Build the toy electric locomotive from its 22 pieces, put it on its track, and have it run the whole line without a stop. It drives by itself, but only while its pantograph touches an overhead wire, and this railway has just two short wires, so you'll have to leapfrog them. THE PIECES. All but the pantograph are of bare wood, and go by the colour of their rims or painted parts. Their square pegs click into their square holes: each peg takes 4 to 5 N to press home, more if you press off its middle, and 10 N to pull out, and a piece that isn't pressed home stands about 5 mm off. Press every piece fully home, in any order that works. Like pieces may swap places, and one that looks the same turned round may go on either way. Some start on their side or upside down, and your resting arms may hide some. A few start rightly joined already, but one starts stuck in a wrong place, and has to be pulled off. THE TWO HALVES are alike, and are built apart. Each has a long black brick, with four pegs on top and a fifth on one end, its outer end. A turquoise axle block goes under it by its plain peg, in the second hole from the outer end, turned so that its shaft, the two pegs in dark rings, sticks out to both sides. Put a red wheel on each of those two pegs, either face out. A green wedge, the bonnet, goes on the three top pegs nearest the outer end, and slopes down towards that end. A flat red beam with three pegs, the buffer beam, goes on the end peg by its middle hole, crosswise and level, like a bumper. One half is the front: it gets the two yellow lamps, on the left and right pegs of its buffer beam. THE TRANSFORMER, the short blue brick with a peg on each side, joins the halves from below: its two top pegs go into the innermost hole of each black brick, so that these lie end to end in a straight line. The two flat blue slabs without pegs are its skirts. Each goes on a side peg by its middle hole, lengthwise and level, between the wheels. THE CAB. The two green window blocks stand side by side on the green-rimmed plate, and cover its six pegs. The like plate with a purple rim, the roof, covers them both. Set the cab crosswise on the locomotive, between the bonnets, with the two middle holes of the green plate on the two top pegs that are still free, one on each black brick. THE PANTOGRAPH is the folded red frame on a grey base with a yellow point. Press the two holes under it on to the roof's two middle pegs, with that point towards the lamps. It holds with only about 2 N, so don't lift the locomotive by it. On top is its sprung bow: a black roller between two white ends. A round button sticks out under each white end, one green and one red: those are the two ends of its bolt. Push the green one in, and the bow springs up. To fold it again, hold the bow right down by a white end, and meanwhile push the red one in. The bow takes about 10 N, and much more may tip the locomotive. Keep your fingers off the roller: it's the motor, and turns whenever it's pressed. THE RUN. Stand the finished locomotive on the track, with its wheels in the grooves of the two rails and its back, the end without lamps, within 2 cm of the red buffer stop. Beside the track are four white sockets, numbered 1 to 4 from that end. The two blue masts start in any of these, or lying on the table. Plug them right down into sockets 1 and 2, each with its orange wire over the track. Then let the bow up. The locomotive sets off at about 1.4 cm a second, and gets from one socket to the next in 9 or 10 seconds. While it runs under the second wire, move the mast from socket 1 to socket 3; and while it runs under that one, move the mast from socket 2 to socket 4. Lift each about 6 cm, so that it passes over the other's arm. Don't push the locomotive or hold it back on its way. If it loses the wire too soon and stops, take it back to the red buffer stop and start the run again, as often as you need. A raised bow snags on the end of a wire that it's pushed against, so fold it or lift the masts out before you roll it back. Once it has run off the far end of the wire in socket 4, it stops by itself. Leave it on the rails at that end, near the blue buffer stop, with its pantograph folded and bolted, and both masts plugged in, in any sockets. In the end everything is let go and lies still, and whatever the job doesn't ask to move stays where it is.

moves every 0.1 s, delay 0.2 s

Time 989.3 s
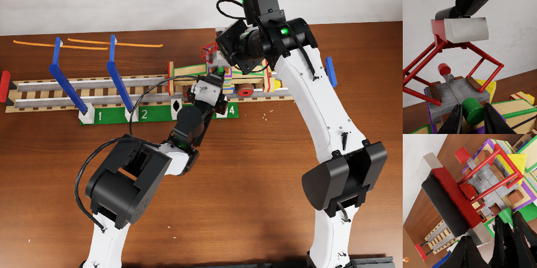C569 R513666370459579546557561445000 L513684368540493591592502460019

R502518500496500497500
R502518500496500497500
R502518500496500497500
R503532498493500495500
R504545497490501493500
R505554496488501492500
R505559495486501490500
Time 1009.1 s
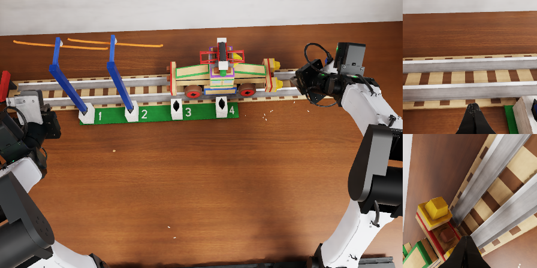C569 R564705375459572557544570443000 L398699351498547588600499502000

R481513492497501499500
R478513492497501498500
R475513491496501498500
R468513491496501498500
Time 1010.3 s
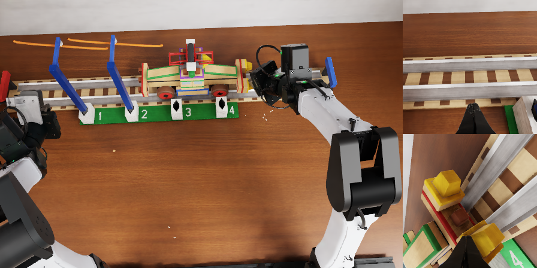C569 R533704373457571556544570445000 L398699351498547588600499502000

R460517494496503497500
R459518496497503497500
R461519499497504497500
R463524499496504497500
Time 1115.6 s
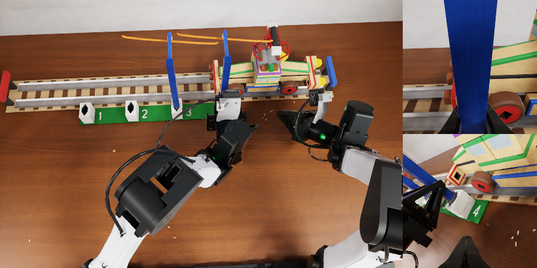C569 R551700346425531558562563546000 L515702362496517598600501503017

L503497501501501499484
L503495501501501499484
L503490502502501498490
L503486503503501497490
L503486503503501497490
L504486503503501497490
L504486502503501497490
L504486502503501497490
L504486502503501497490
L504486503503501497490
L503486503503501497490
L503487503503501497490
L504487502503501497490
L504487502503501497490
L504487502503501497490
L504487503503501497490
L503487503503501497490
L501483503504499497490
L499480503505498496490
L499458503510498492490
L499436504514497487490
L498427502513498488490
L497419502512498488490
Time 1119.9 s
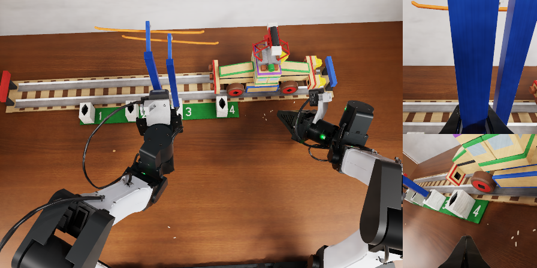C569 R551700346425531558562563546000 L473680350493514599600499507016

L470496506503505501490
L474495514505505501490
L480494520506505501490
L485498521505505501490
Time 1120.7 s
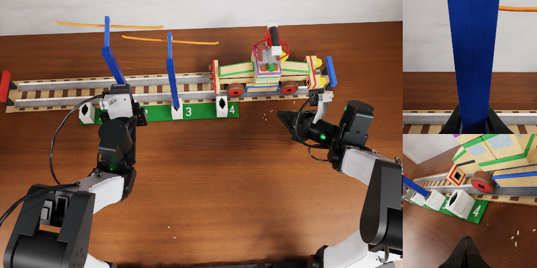C569 R551700346425531558562563546000 L453681356494510599600499506016

L496494513504503501490
L497495512503502501490
L497495511503501501490
L499498509502501501490
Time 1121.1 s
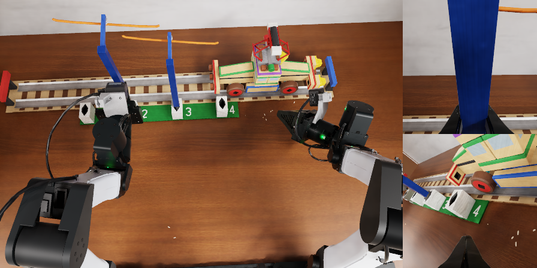C569 R551700346425531558562563546000 L451681358496508600600499504016

L499501507
L499503506501501500490
L499506504500501500490
L499507503499501500490
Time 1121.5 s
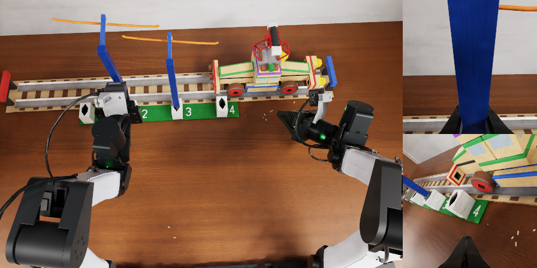C569 R551700346425531558562563546000 L451682358496508600600499504016

L499506503
L498504503
L499504503
L499502503
L498501503
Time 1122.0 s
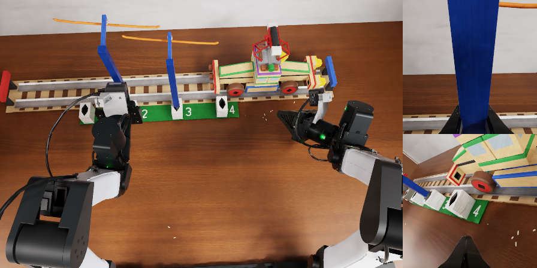C569 R551700346425531558562563546000 L451683358497509600600499503016

L498501503
L498501503
L498501503
L498501503
L499501503
L500501503
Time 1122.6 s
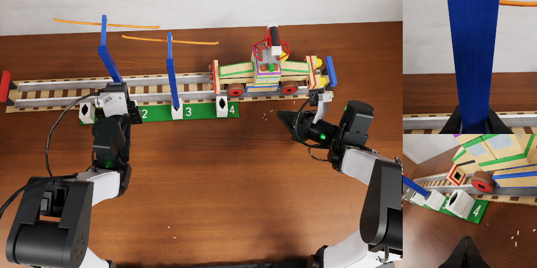C569 R551700346425531558562563546000 L451683358497509600600499503016

L500501503
L500500503
L500499503
L500498503
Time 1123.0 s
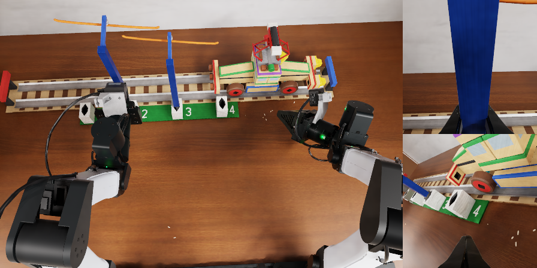C569 R551700346425531558562563546000 L450683358497510599600499503016

L500498503
L500502503
L500507503499500500490
L500513503498500500490
L500516503496500501490
L500517503496500501490
L500515502497500501490
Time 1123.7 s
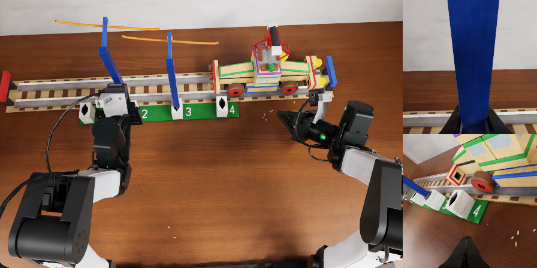C569 R551700346425531558562563546000 L450686358497511599600499503016

L500515502497500501490
L500514502497500501490
L499520496495500501490
L498526490493500502490
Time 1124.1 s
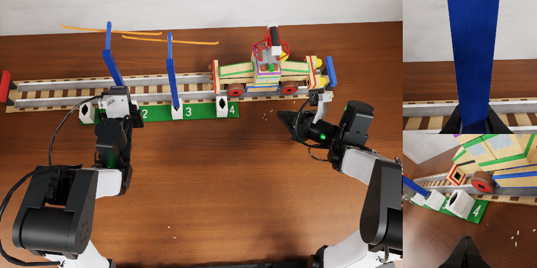C569 R551700346425531558562563546000 L450691358497516599600500503016

L498537485491500502490
L498551480488500502490
L498553480487500502490
L498564479483500503490
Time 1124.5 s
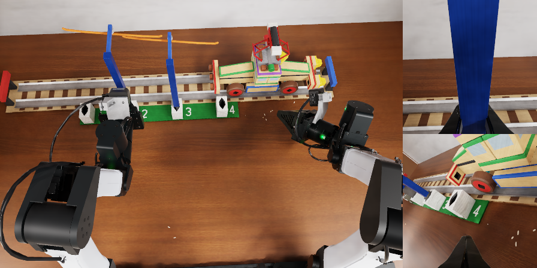C569 R551700346425531558562563546000 L450692358497515599600500503016

L498571478480500503490
L498567481482499500490
L498562483485499497490
L498551485488499502490
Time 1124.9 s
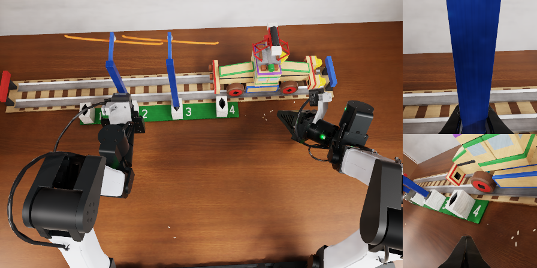C569 R551700346425531558562563546000 L450698358498516599600500502016

L498546487488500506490
L497550484485500505490
L498555482482499502490
L498547483484499502526
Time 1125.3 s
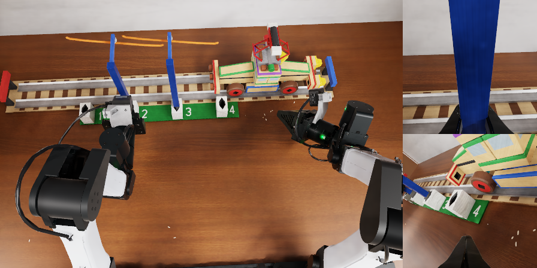C569 R551700346425531558562563546000 L450700358498513599600500502016

L498541484486499502526
L498534486488499501520
L499526489491499501500
L499523477491499501500
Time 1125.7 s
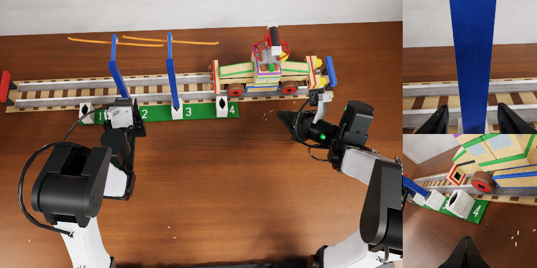C569 R551700346425531558562563546000 L450703357498516599600501502041

L500520464492499501500
L506516454492499501500
L512510452493499501500
L511510464494499501500
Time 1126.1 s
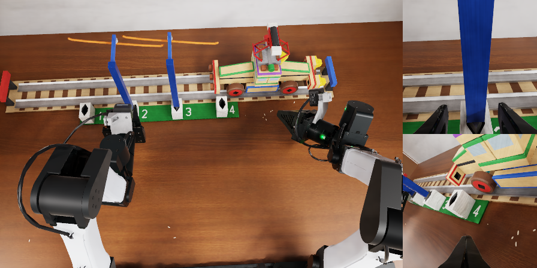C569 R551700346425531558562563546000 L450705352498518598600501502041

L517515483493498501500
L525519498492497501500
L535519505492497501500
L521514504495496501500
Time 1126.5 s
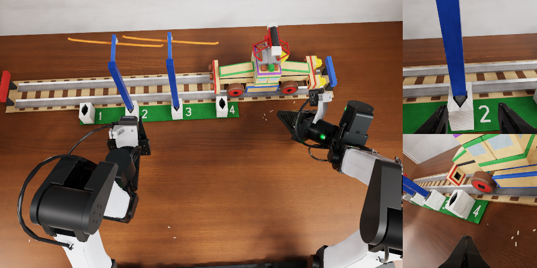C569 R551700346425531558562563546000 L456704344499520598600502500041

L520517499494495502500
L525523494492495503500
L532523494492496503500
L532523497493496503500
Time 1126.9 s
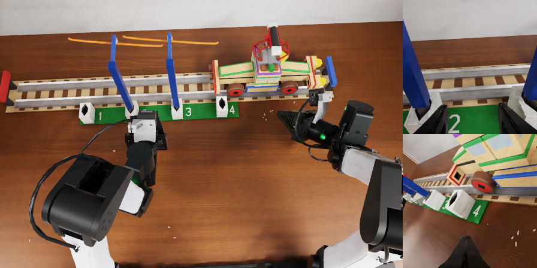C569 R551700346425531558562563546000 L467703348500519598600502500041

L530523500494495504500
L524524500494495504500
L510526510493496504500
L497529520493496504500
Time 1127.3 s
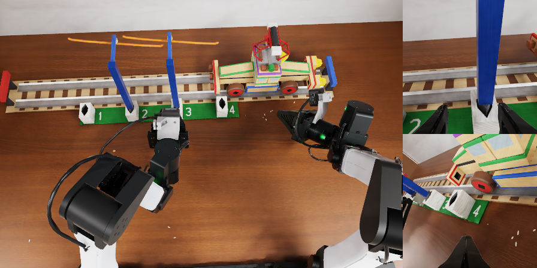C569 R551700346425531558562563546000 L481703349500520598600503499041

L493529515493497504500
L492529511493498504500
L495530508492499504500
L496529506492500504500
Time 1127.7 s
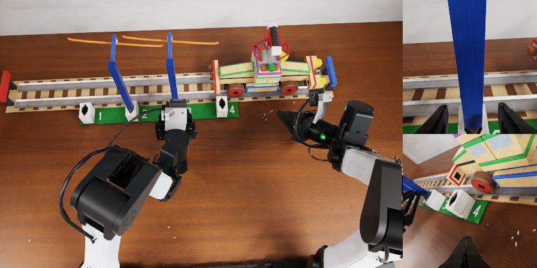C569 R551700346425531558562563546000 L483703356497519598600502502041

L496528502492500504500
L496527497492500504460
L497527494493500504460
L495525492493500504483
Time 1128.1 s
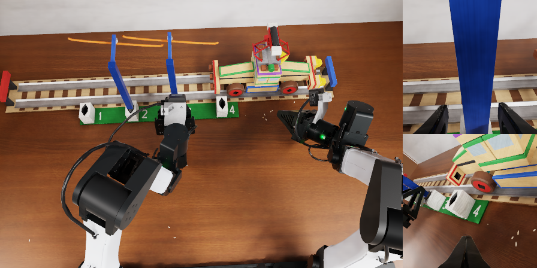C569 R551700346425531558562563546000 L483704359497520598600502503029

L495523492493499504484
L496517494495499503484
L496511496497499502484
L497503498499499501490
L498494500502498499490
L498495500
L498495500
L498495500
L498495500
L498496500
L498495500
L498496500
L498496500
L498496500
L498496500
L498496500
L498496500
L498496500
L498497500
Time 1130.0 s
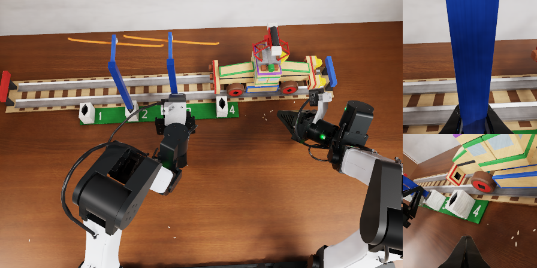C569 R551700346425531558562563546000 L483704360497519598600501502016

L498497500
L498497500
L498497500
L498497500
L499497500
L499497500
L498498500
L499498500
